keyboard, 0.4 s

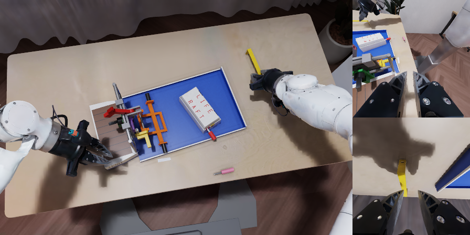R 286 934 477, -21 74 64, -95 0 -32, 32. L -191 801 147, 67 71 -19, -8 -18 -98, 11. Camera 999, 0 95 32, 100 0 0

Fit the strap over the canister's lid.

R> d10 f1 w7 i1 e1 x1
